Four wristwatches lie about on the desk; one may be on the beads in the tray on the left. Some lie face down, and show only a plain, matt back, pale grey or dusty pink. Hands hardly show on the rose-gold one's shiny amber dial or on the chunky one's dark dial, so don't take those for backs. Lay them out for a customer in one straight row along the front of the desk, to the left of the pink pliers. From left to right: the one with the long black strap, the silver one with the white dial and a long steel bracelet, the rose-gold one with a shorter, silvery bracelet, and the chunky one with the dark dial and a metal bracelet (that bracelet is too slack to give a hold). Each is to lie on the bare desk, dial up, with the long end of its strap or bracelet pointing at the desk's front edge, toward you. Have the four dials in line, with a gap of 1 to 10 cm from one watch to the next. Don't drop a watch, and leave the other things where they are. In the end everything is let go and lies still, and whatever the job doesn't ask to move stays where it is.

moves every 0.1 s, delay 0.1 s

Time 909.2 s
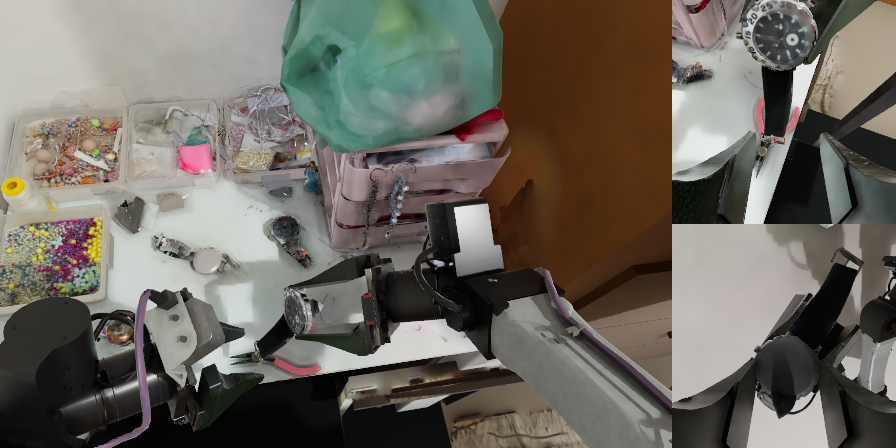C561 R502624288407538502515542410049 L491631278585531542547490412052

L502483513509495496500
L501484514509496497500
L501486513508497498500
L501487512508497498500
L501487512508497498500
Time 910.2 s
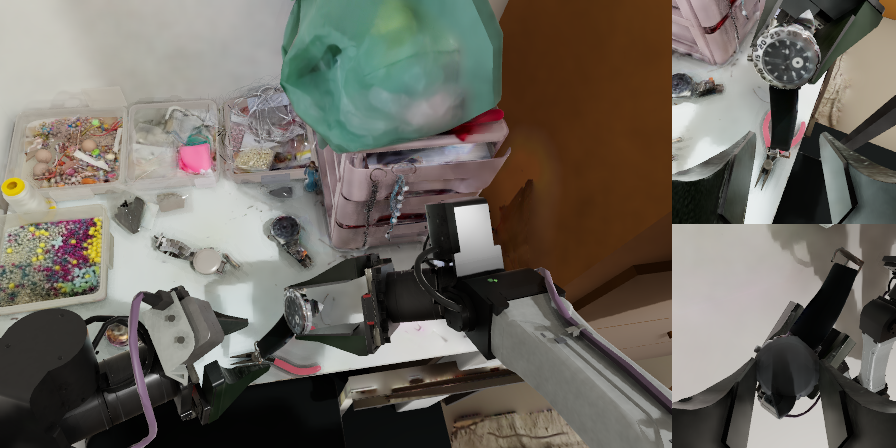C561 R502624288407538502515542410049 L492627281584525548550495414052

hold
hold
hold
L506503505501501500500
L511505510
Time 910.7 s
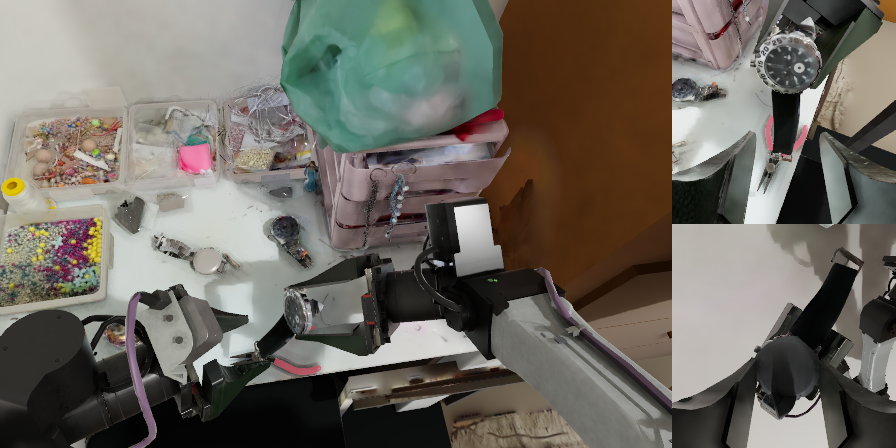C561 R502625288407538502515542410049 L492627281584524548550496414052

L512505512502501499500
L512505511
L510502510502499499500
L510500508
L508502507
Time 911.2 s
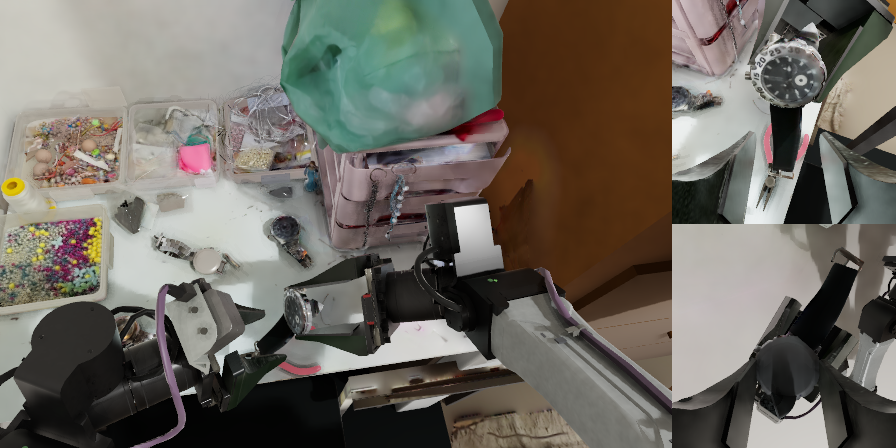C561 R502625288407538502515542410049 L497630284585524546549496413052

L505502506
L506502505500500500500
L507504504
L508505504
L506502504
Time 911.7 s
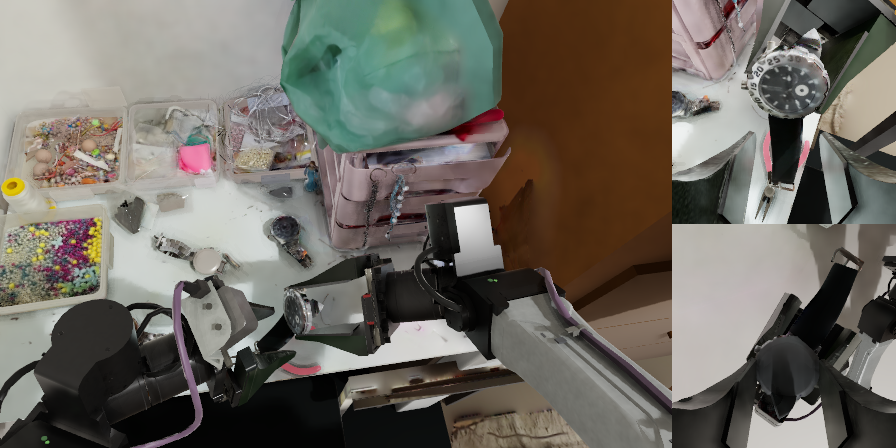C561 R502625288407538502515542410049 L500632285586524546548495413052

L503500504
L501499503
L501500503
L501500502
L501501502
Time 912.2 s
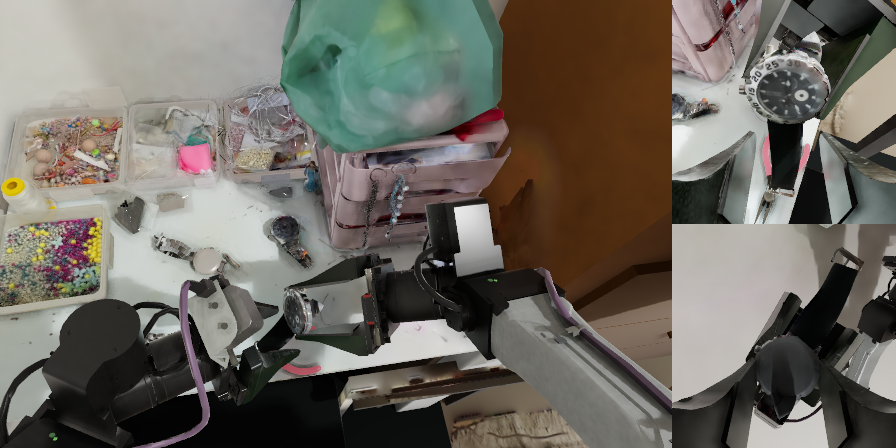C561 R502625288407538502515542410049 L500631285585523546549496413052

hold
hold
L501498501
L501497501
L501497501
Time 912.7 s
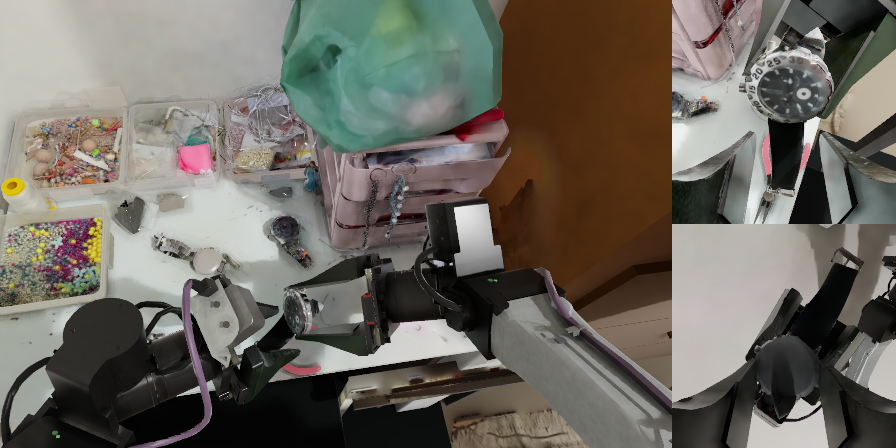C561 R502625288407538502515542410049 L500632285585524546549495413052

L501497501
L501498501
L500498501
L500498501500500500460
L500497501500500500460
L500498501500500500463
L501498501500501500480
L501498501500501500480
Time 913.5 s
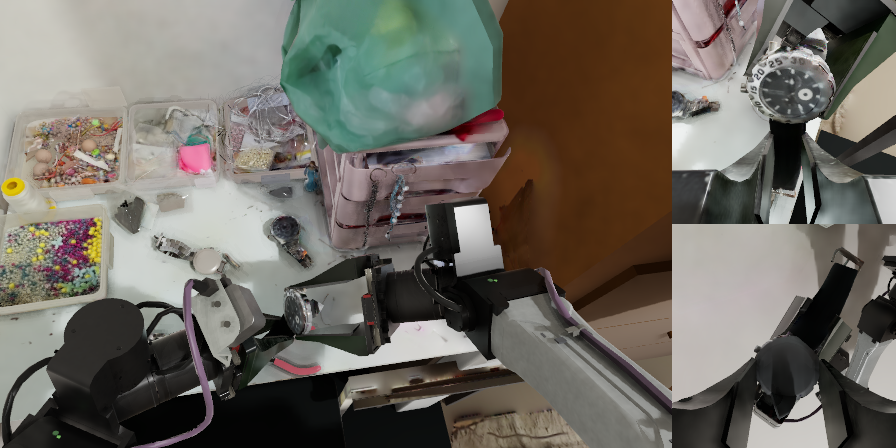C561 R502625288407538502515542410049 L500632286585524547549495413021

L500497501500501500480
R500500500500500500527 L500498501
R500500500500500500527 L501498500
R500500500501500499524 L501498499
L501501498
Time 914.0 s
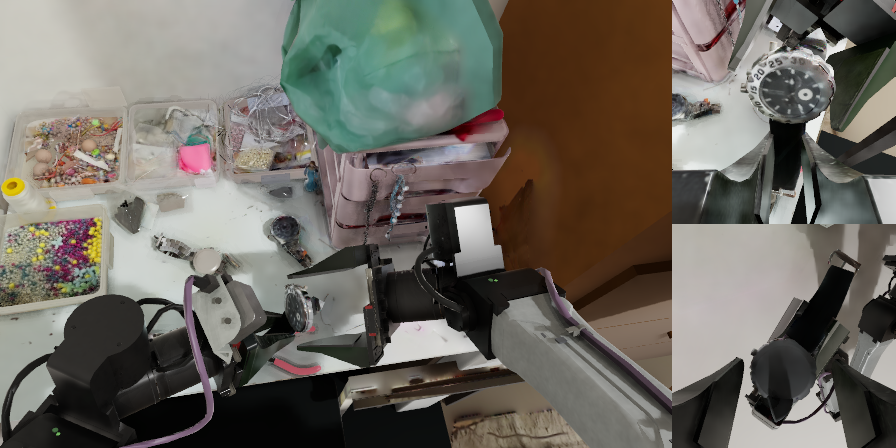C561 R502624288407538502515541410075 L501631286585524547549496413021

L500502498
L500502497
L500502498
R509507509501502497500 L490509489494501502490
R518514518503504495500 L480517480489501504490
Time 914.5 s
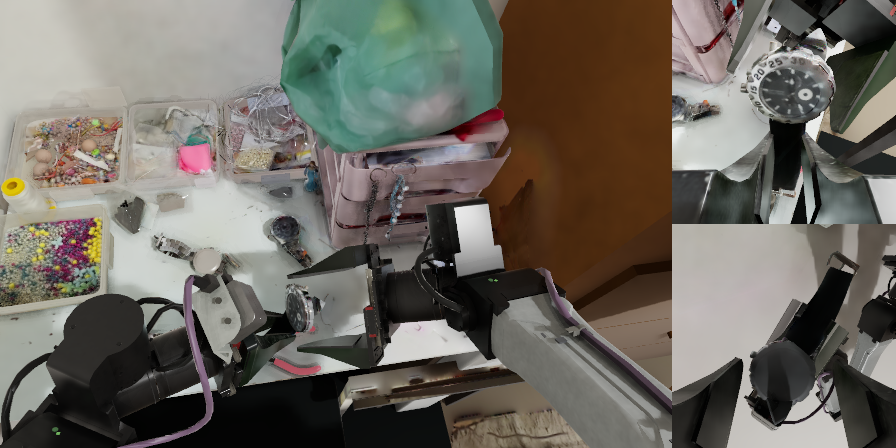C561 R503625288408538502516542411075 L501632286586525546548495413021

R520515521503505494500 L477517478488501505490
R509515511507502490500 L470515480488497506490
R496513498510499486500 L464515483487493507490
R493509496510499488500 L467513488489492506490
R490505494513498486500 L468509489488491507490
